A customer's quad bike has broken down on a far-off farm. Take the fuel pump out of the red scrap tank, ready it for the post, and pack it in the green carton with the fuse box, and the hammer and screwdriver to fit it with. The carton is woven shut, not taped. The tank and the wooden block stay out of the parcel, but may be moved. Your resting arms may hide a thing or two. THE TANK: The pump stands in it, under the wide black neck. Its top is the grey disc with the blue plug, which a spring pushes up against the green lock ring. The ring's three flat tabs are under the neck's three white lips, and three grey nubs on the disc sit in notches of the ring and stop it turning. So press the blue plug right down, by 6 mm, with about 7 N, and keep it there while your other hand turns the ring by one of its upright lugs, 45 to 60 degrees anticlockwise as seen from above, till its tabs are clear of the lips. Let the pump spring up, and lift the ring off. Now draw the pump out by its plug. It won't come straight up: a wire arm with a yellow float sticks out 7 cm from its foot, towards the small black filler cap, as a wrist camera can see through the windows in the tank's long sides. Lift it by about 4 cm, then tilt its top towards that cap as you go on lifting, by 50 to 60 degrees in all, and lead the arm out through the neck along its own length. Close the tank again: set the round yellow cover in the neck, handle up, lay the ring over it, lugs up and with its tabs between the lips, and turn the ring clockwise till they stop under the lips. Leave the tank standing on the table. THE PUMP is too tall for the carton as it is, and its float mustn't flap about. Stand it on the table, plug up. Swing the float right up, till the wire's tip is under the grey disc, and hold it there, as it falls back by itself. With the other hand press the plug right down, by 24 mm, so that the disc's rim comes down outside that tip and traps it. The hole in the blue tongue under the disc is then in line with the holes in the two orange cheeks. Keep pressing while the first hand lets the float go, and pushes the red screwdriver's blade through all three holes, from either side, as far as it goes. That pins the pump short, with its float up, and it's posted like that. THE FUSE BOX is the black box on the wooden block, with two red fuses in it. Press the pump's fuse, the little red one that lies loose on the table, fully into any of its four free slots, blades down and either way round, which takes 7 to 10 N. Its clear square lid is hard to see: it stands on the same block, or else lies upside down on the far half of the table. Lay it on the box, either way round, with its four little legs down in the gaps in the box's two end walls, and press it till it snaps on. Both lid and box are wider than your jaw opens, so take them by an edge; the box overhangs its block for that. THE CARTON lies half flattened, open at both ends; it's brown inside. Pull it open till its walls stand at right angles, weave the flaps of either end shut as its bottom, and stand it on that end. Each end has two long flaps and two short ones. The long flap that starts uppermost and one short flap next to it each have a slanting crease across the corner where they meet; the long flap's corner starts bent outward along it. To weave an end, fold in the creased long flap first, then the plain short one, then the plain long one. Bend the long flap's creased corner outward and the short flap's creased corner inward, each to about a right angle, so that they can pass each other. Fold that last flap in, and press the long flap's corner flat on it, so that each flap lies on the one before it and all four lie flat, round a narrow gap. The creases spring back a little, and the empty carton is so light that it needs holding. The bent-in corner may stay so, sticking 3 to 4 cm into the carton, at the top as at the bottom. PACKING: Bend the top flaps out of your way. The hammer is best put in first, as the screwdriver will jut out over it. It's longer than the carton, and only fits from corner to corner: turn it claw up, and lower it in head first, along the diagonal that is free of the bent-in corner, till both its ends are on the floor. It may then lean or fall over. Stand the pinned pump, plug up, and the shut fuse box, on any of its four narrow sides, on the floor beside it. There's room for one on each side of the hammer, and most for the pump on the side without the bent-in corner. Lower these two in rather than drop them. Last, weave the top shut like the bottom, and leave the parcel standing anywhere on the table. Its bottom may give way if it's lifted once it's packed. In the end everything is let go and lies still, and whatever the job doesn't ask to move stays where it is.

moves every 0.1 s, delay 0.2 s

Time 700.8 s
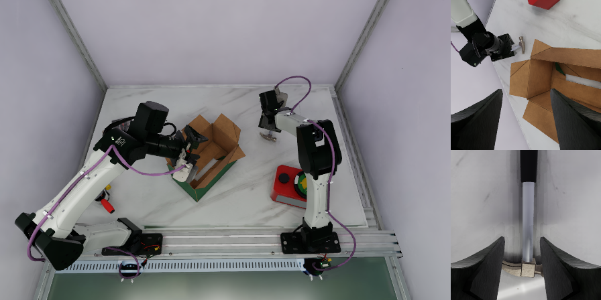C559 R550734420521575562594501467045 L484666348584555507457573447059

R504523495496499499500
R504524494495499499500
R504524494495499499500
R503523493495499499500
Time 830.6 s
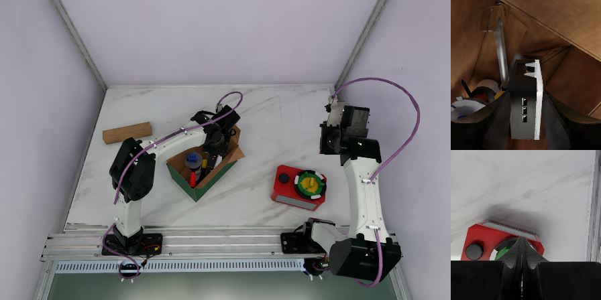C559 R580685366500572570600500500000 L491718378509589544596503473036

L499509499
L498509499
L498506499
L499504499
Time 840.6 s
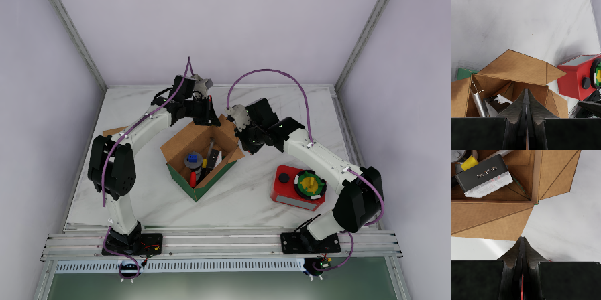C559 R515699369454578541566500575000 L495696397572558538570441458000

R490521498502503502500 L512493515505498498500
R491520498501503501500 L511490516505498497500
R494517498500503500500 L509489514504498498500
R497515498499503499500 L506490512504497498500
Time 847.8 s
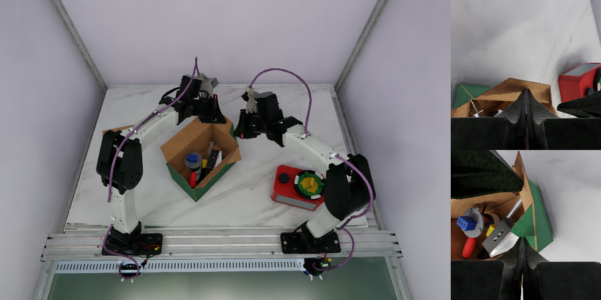C559 R508698386440560553580543542000 L499698401572556540569442457000

R502492501
R501495502
R501496502
R501496503
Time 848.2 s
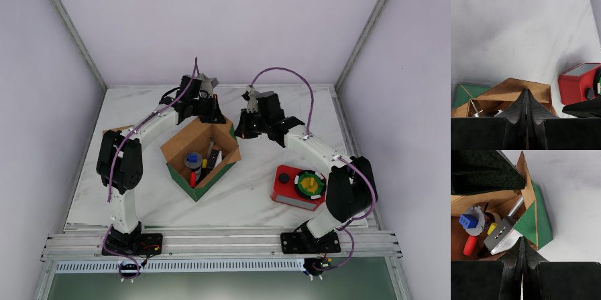C559 R508696385440560553580542543000 L499698401572556540569442457000

R500495503
R500495503
R500495503
R500495504
R500495503
R500495503
R499484498503500499500 L495489494
R498473492504499498500 L489477489
R495472478507497495500 L485469485
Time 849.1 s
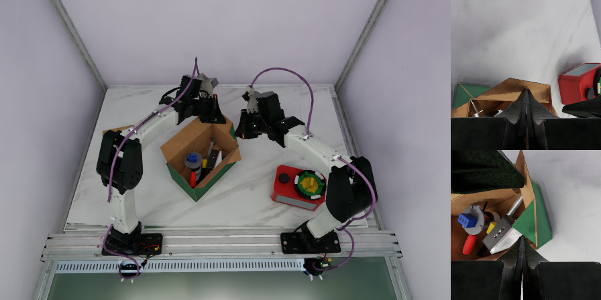C559 R509696385440560553580542543000 L499698401572556540569442457000

R491475467509495493500 L483459482
R489486458510493490500 L484452482504501498500
R492498456508494488500 L481457479506503500500
R497512456506495486500 L477467475507504502500
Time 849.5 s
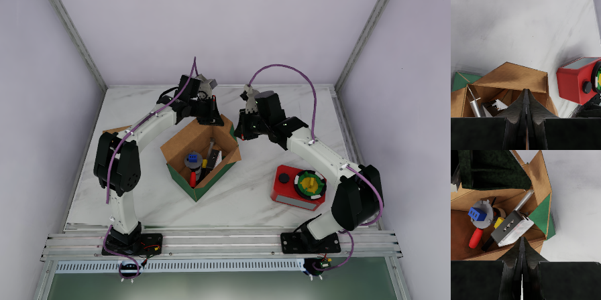C559 R507688379440558555579537549000 L497696397571559538570442459000

R499518457505496485500 L475477471508505504500
R499517457506496485500 L471486465509507506500
R499514458507497485500 L468495460509508508500
R499512460508497485500 L466500460509508509500
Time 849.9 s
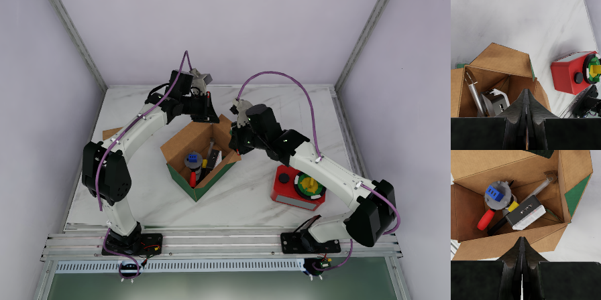C559 R502685364439558554576525559000 L493685392572557540570445454000

R500514464508498486500 L465502460510508510500
R502518467507499486500 L465502460511507511500
R503521472506500486500 L466503462510507511500
R504529484505502489500 L466504462510507511500
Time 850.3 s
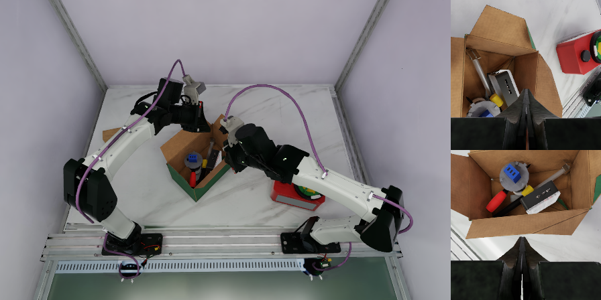C559 R499685349440559554573512568000 L485684380571559540569453445000

R504537494503503491500 L465505461510508511500
R505540502502505494500 L466509463509507511500
R500538505502504497500 L465508462509507512500
R496536508503504500500 L466508461510507512500
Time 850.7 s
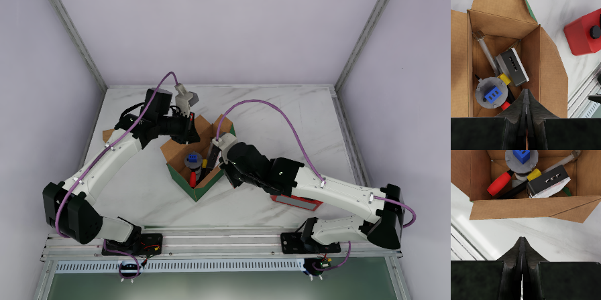C559 R499692342444563554571502570000 L477682369569560541569465437000

R493535508502503501500 L467510462509507512500
R493526507502502500500 L466511461508507512500
R493516506 L466511461508507513500
R494509506 L467513463507507513500
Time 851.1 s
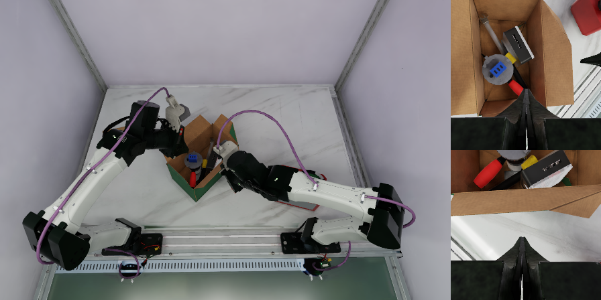C559 R500701342446564555572501569000 L469681358566561544567477430000

R497509504 L467517461507507513500
R499511504 L467519461507507513500
R499512503 L473520469504506511500
R500512503 L480528479502505509500
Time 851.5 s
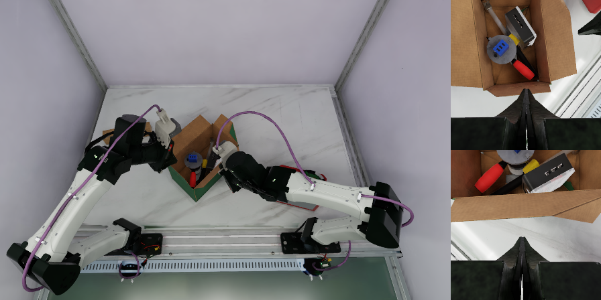C559 R499701343445562556572501569000 L461680347564562546564491424000

R500512503500502498500 L487536489500503507500
R500512503500502498500 L490542493499502506500
R500512503500502498500 L494536497499501504500
R500513503500502498500 L497525502
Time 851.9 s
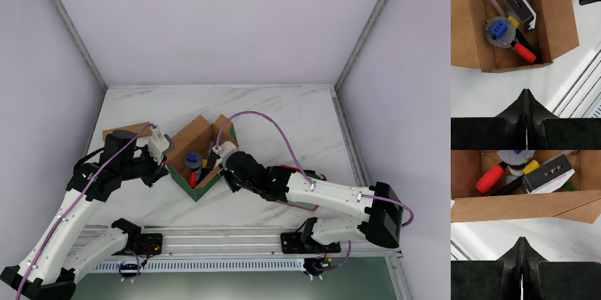C559 R499701343445562556572501569000 L456685339562564546561497421000

R500513503500502498500 L498518505504500501500
R501512502500502497500 L499515505504501501500
R501510502 L499515505503501501500
R501509502 L499515504
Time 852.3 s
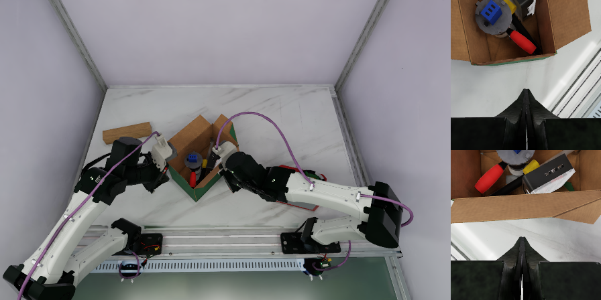C559 R499702343445562556572501569000 L455693338560567544561497421000

R500509502 L499516503
R500509502 L499516503
R500509502 L499513503
R500509502 L499510503
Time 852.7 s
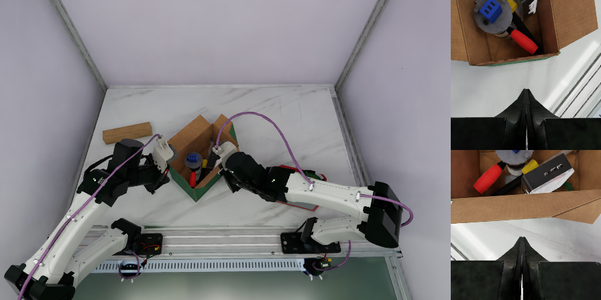C559 R499702343445562557573501569000 L455695339560567544561497421000

R500508501 L499507503
R500507501 L499507502
R500506501 L499507502
R500506500 L498507502
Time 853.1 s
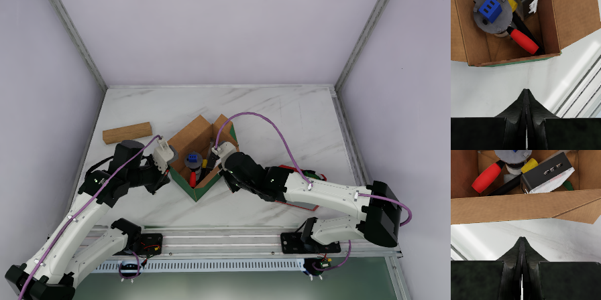C559 R499703344446562557573500568000 L455696339560567544561498421000

R500506500 L498507502
R500506500 L498508502
R500506500 L498508502
R500506500 L498508501
R500505500 L498508501
R500504500 L498508501
L498508501
L498508501
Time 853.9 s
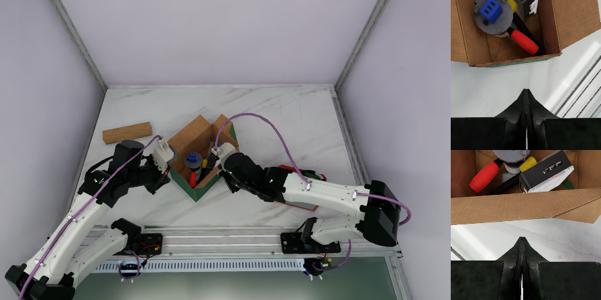C559 R499704344447563557573499568000 L455696339560566544561498421000

L499506501
L500503502
L500501502
L500501501
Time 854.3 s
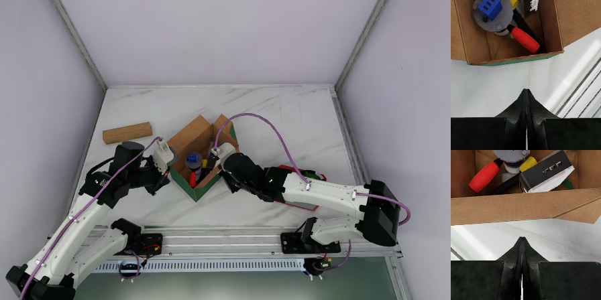C559 R499704344447563557573499568000 L454698339560567544561498421000

L500502501
L500502501
hold
L500502501
L500502501
L500502501
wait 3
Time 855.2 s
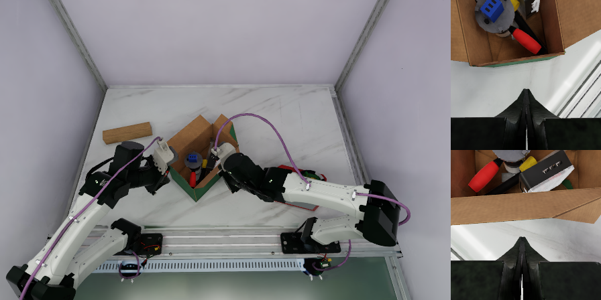C559 R499704344447563557573499568000 L454698339560566545561499421000

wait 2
R492494505
R483487511
R476482518
R471473523501500503500
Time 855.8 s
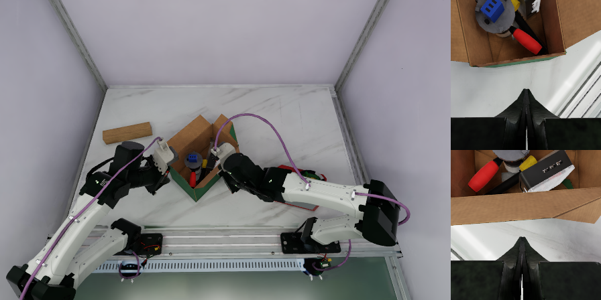C559 R499705344448564557573499568000 L454698340560566545561500420000

R471472524502500504500
R473477525
R473486525
R473493524
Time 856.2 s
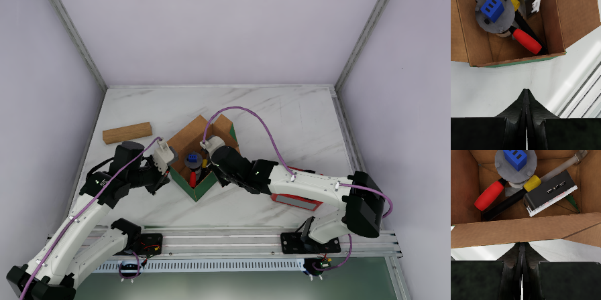C559 R490703349449564558574499567000 L454698340560566545561500420000

R476500522501497502500
R476502521501497503500
R479504519502497504500
R482507517502497504500
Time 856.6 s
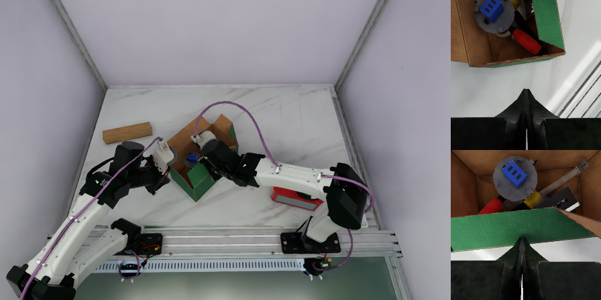C559 R485705354451565558575498566000 L454698339560566545560499420000

R488505512502497503500
R494504507
R499486504500497499500
R502468503499497498500
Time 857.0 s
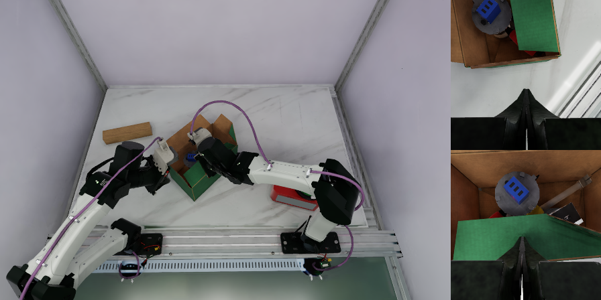C559 R480706359448562559575500566000 L454698339560566545560499420000

R509455513499497498500
R515444524499497500500
R523453533497497500500
R528465534494496499500
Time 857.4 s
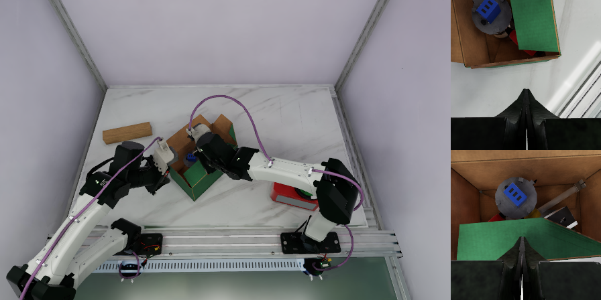C559 R480701361449562559575500566000 L454698339560566545560499420000

R524474528493494499500
R520482527492493499500
R517490527490492499500
R517494528489491499500
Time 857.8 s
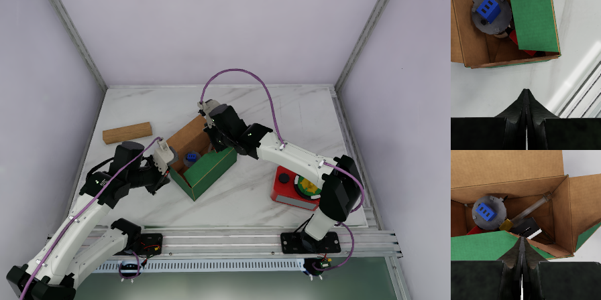C559 R488691374450564559578503563000 L454698339560566545560499420000

R518492530489492499500
R518489530489491500500
R517487528490491501500
R518488528490491502500
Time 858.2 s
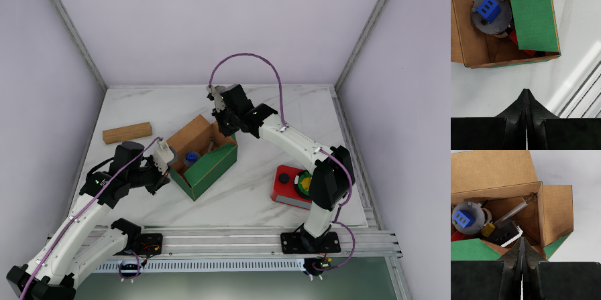C559 R495691387451570552578508562000 L454698339560566545560499420000

R520490527489492501500
R519490526489492501500
R519494525488492502500
R520499523487492502500
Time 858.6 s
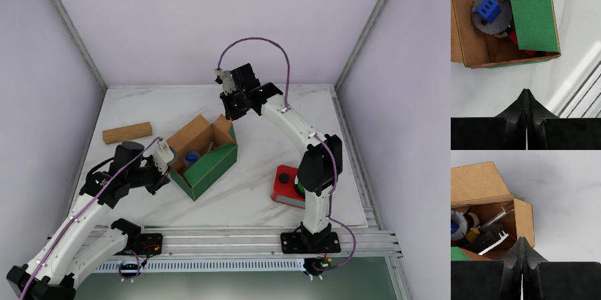C559 R501689400451574546577513562000 L454698339560566545560499420000

R515499509489492502500
R509510497492492501500
R503517484493492501500
R498517484496493502500
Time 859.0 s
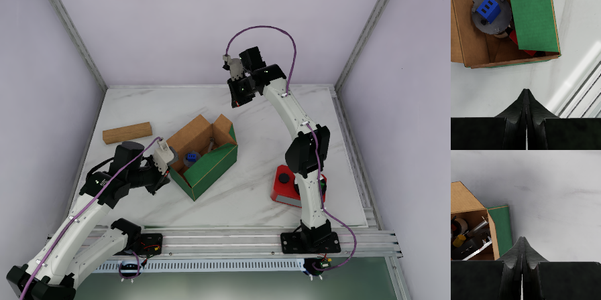C559 R507691413450577540577518561000 L454698339560566545560499420000

R496503489500493504500
R494489494505494506500
R492480497507494507500
R493481496507495507500
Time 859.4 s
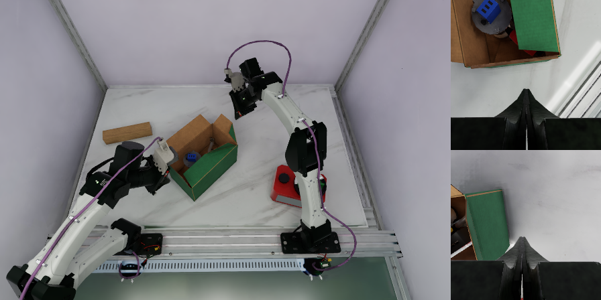C559 R509704409454583531578521559000 L454698339560566545560499420000

R493480496506495507500
R493481495506495506500
R493480495505494506500
R493479494505495506500
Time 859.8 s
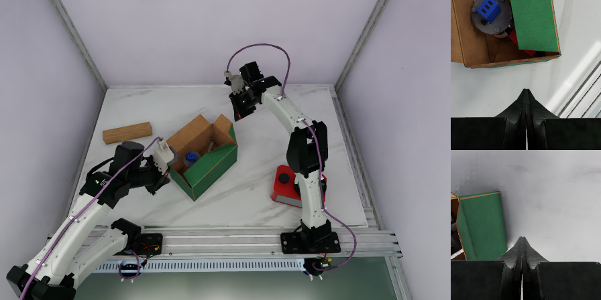C559 R509707410453582532577521560000 L454698339560566545560499420000

R493479494505495506500
R494478494505495506500
R494475494505495506500
R494472494505495506500
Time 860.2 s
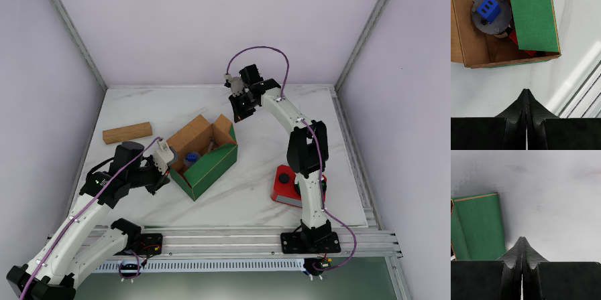C559 R509710410453582532577521560000 L454698339560566545560499420000

R494471494505495506500
R494471494504495506500
R494471493504495506500
R494472493504495505500
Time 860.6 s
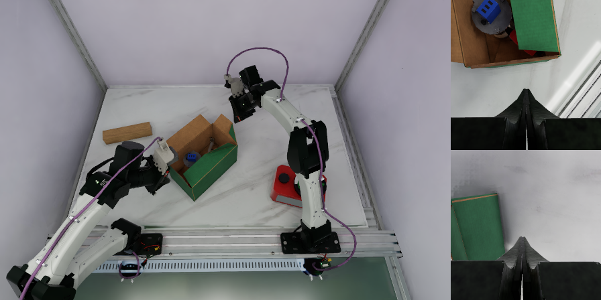C559 R509710410452582533577521560000 L454698339560566545560499420000

R495472493504495505500
R494472493504495505500
R495472493504495505500
R495472493504495505500
R495472493504495505500
R495472493504495505500
R495472493504495505500
R495474493503495505500
R497482494502496504500
R498493496500497502500
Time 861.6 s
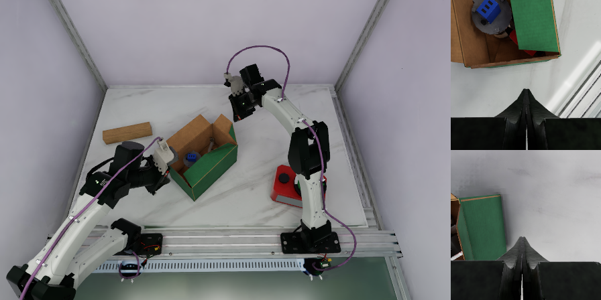C559 R508707409450580534576521562000 L454698339560566545560499420000

R499502498
R500506498
R501506499
R501506499
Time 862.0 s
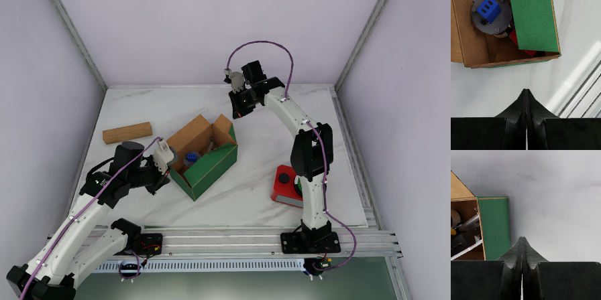C559 R507702409447577535573522565000 L454698339560566545560499420000

R501506499
R501506499
R501506499
R501506499
R501505499
R501505500
R501505501
R500504502
